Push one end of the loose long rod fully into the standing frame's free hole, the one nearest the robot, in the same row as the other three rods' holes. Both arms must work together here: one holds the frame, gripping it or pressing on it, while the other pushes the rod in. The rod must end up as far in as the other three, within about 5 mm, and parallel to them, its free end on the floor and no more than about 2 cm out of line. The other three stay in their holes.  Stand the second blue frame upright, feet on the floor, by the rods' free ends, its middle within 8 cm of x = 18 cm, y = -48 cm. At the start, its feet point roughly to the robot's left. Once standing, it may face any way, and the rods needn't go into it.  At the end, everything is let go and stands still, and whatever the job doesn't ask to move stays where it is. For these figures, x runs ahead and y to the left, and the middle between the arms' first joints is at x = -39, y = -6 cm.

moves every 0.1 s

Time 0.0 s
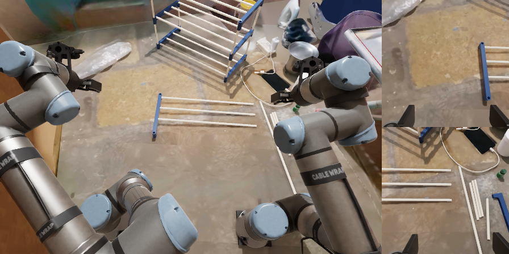C558 R588650370502589545600499497088 L407645377501587550600500497088

R506514502503499500494 L503505502500506500500
R511528503505498500494 L506510503499512501500
R520550505510497501484 L512521506498523502495
R527567507513496501484 L517530509497532503495
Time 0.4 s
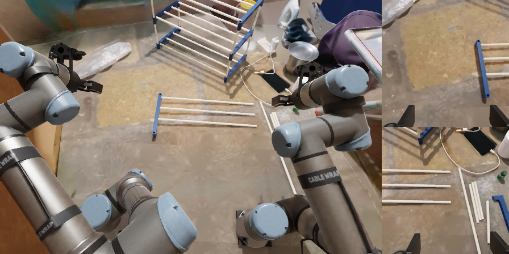C558 R590654371502588547600499498083 L408646378504587549600501491088

R532580508515495502480 L523541512496544504490
R535587509517494502481 L528549514495553504490
R537591508517494501479 L532555516495560505488
R538593508518494501481 L534559517495564505490
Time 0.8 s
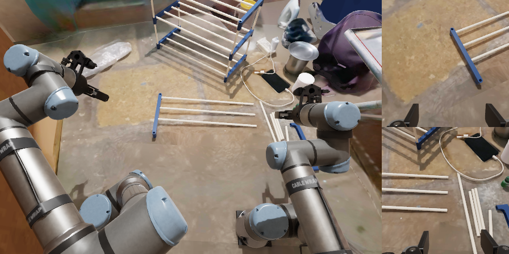C558 R597673373498581558600501502065 L414656381518589542589504455080

R538594507518494501479 L535562517496567505488
R538594506518494501481 L536564517496568505490
R537594506518494501480 L536565517496569505490
R536594505517494501481 L535566517496569506491
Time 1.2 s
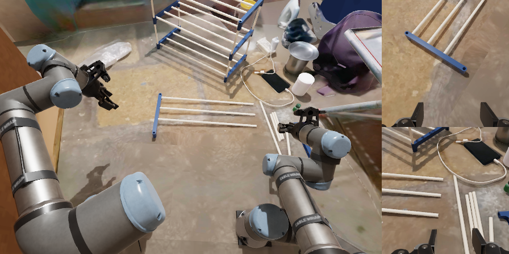C558 R608698376494571571600501508045 L423673385533592521546504411069

R531593505515495501484 L535566517497569506490
R527593506514496501486 L534567517497569506492
R521592507511497501490 L534567517498569506490
R516591507509497501493 L533568518499569506492
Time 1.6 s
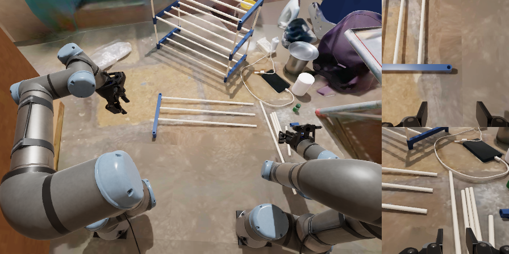C558 R614719379491562578599501511030 L432689389534594499490503401060

R510582507506498500500 L533568518499569506491
R505573506504499500500 L533569518500569506492
R502551505 L533570518500569506492
R501533503 L532571519500569506493
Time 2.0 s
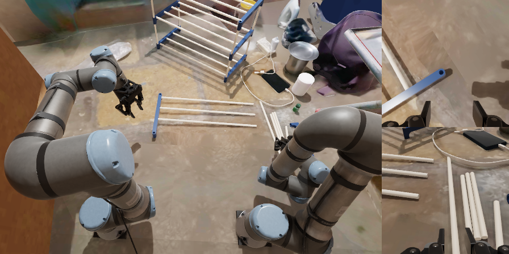C558 R616737381490559580599500512028 L439705393523595482437501422053

R500518502 L532570519500568505492
R500509501 L531570519501568505493
R500504501 L529564518501562504493
R500502500 L526559516501556504494
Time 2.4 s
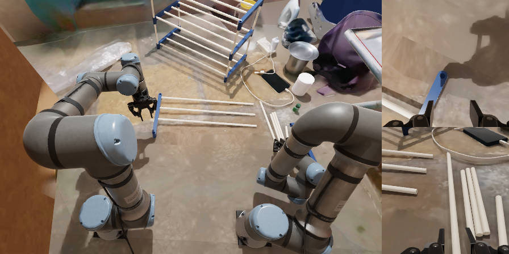C558 R616740381490559580599500512028 L446720397509596474408498462047

L521547513501545503500
L517538511500536503500
L511525508500524502500
L507516505500515501500
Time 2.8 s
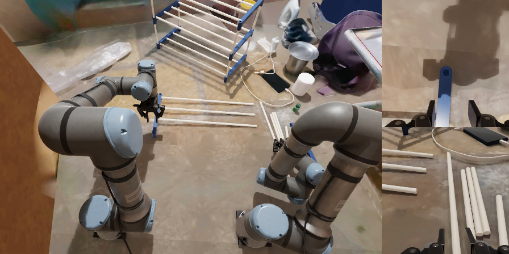C558 R616741381490559580599500512028 L451731400496596474400495499043

L504508503500508501500
L502504502500504500500
L501502501
hold
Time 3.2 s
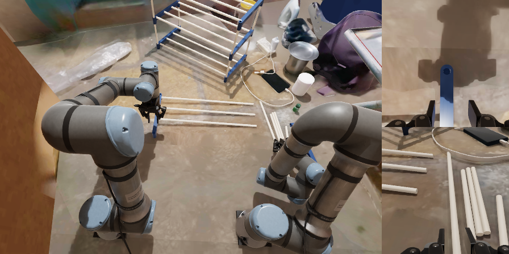C558 R616741381490559580599500512028 L452733400494596474400495504043

hold
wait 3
R501509500
R503517500
R503522500
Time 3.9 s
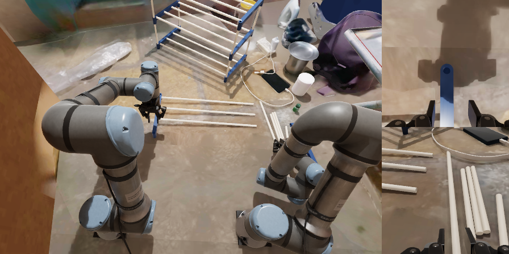C558 R617742381490559580599500512028 L452733400494596474400495504043

R503525501500499500500
R502519500
R501514500
R500508500
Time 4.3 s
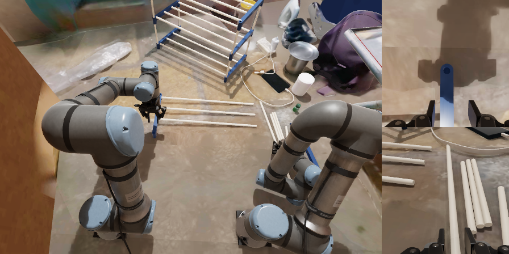C558 R617746381490559580599500513028 L452733400494596474400495504043

R500504500
R500502501
hold
R500502501
R500503500
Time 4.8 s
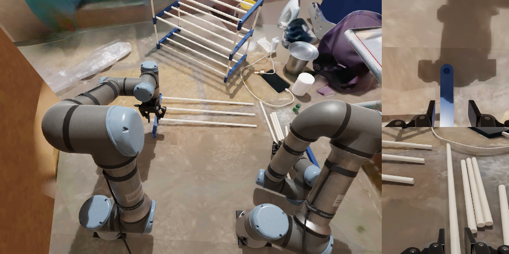C558 R617747381489559580599500513028 L452733400494596474400495504043

R500503500
R500504500
R500504500
R500504500
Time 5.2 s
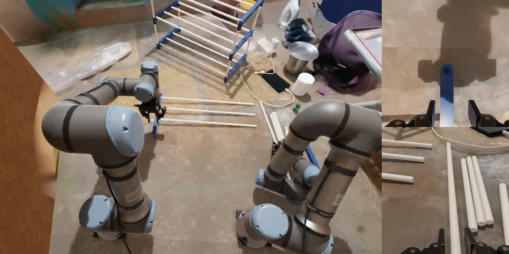C558 R617748381489559580599500513028 L452733400494596474400495504043

R500504500
R500504500
R500500500
hold
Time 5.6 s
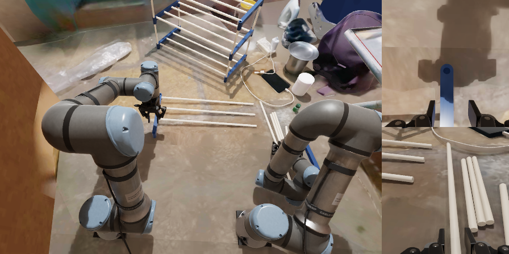C558 R617748381489558581599500513028 L452733400494596474400495504043

R500499499
R500498499
R500497499
R500496499
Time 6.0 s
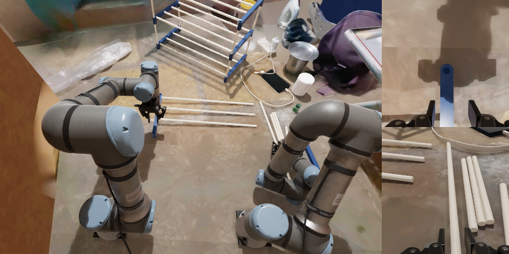C558 R617748381489558580599500513028 L452733400494596474400495504043

R500496499
R500498499
R500500499
hold
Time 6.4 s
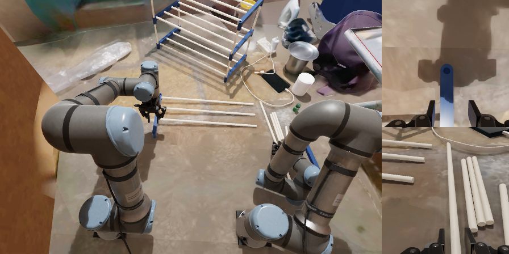C558 R617748381489559580599500513028 L452733400494596474400495504043

R500501500501500500473
R500500500501500500473
R500501500500500500473
hold
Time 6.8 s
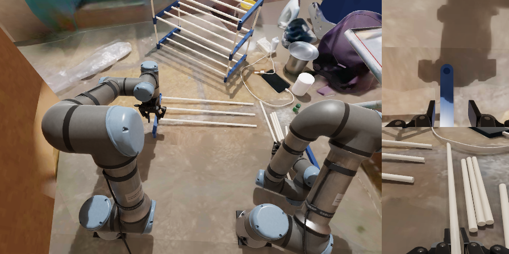C558 R617748381489558581599500513013 L452733400494596474400495504043

R500500500500500500485
R500500500500500500490
R500500500500500500490
R501497490500500500490 L501507490
R502494481 L503514480
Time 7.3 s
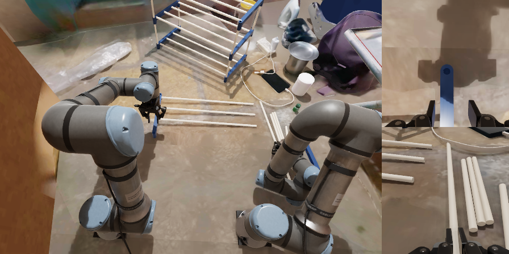C558 R617748380489558581599500513011 L452733399494596474400495504043

R498475480 L503521475500500500495
R493455483 L504526474500500500495
R474449490501490500490 L503529480500500500491
R457450496501481500490 L501531487500500500491
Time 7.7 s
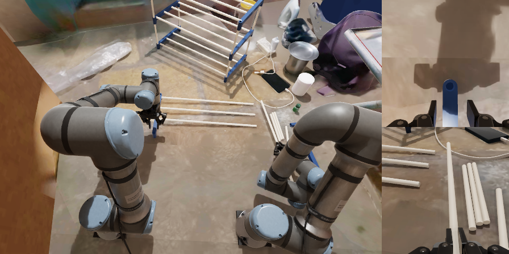C558 R615740377488558580599500515011 L453739394494596474400495504039

R438463500501469501490 L501524493500500500494
R425476503501461501490 L500518496
R417486505501456501490 L500511498
R413492506501453501490 L500506498
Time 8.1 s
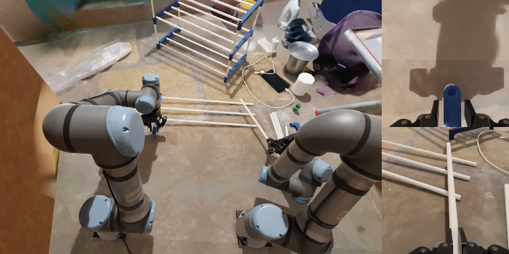C558 R601734377468558575592500539011 L453743393494596474400495504034

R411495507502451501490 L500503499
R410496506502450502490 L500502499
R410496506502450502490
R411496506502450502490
